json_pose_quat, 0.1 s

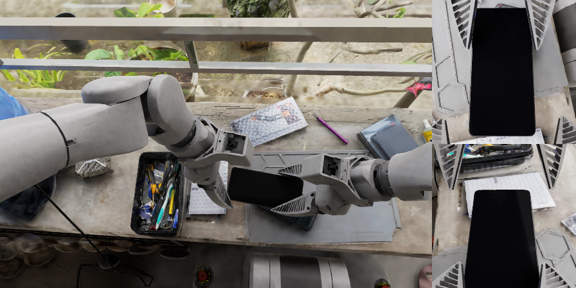R 479 50 91, 9 60 -79, 99 -15 -1, 76. L 493 156 115, -4 -30 -95, -99 13 0, 106. Camera 291 119 834, 37 10 -93, 7 -99 -8
{"right": {"position": [0.479, 0.050, 0.091], "rotation": [0.212, -0.718, -0.618, -0.242], "gripper": 0.076}, "left": {"position": [0.493, 0.156, 0.115], "rotation": [0.118, 0.650, -0.744, 0.101], "gripper": 0.106}}

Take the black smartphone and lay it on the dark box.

{"right": {"position": [0.480, 0.016, 0.092], "rotation": [0.206, -0.730, -0.603, -0.247], "gripper": 0.065}, "left": {"position": [0.500, 0.183, 0.139], "rotation": [0.115, 0.650, -0.744, 0.105], "gripper": 0.108}}
